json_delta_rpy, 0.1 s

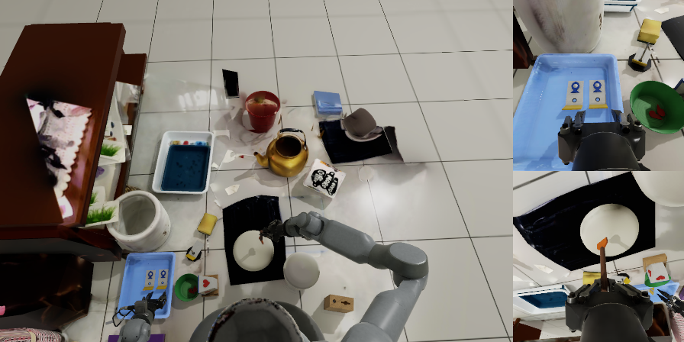R 484 -36 210, 17 61 -77, -96 27 1, 12. L 276 431 54, 57 1 -82, 2 -100 0, 53. Camera 66 -1 1542, 48 -2 -88, -4 -100 0

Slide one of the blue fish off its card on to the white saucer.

{"right": {"grip": 0.00}, "left": {"position": {"x": 4.3, "y": 0.0, "z": -4.5}, "grip": 0.56}}
